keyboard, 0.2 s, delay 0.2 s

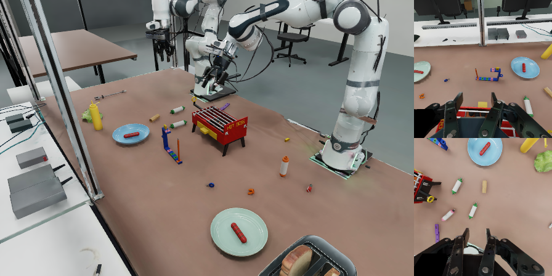R -247 464 1560, 1 100 0, -90 0 44, 36. L 4 484 1177, -48 75 -44, -64 4 77, 58. Camera 806, 0 55 84, 100 0 0

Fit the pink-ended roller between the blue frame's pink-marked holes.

R> x1 L> d8 r4 w25 e1 j1 x1
